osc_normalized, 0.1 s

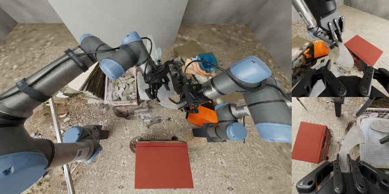R 140 -122 675, -6 34 -94, 99 17 0, 26. L 190 -31 703, -47 -52 -71, -74 67 0, 85. Camera -4 80 1154, 39 -2 -92, -2 -100 1

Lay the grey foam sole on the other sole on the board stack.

[0.000, 0.000, 0.000, 0.000, 0.000, 0.000, 0.99, -0.036, -0.032, -0.046, 0.015, 0.008, 0.025, -0.95]
